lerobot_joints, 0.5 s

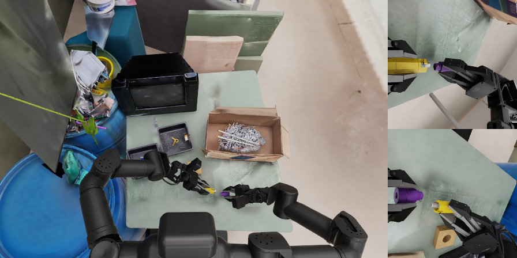R joints -36 -84 80 -124 -5 -4 24, 257 -190 68, 13 65 -75, 92 21 34, 26. L joints 103 152 57 -94 80 4 -30, 274 -88 64, -36 -80 -47, -87 10 49, 26. Camera 76 -7 1314, 38 -1 -92, 2 -100 2
{"right_j1.pos": -35.9, "right_j2.pos": -84.3, "right_j3.pos": 80.1, "right_j4.pos": -123.8, "right_j5.pos": -5.4, "right_j6.pos": -4.2, "right_j7.pos": 24.1, "right_grip.pos": 24, "left_j1.pos": 102.8, "left_j2.pos": 152.1, "left_j3.pos": 57.4, "left_j4.pos": -94.2, "left_j5.pos": 80.4, "left_j6.pos": 4.0, "left_j7.pos": -30.4, "left_grip.pos": 24}

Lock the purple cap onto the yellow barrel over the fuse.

{"right_j1.pos": -36.6, "right_j2.pos": -84.6, "right_j3.pos": 79.6, "right_j4.pos": -129.3, "right_j5.pos": -0.6, "right_j6.pos": 2.1, "right_j7.pos": 22.5, "right_grip.pos": 0, "left_j1.pos": 102.8, "left_j2.pos": 152.1, "left_j3.pos": 57.4, "left_j4.pos": -94.2, "left_j5.pos": 80.4, "left_j6.pos": 4.0, "left_j7.pos": -30.4, "left_grip.pos": 0}
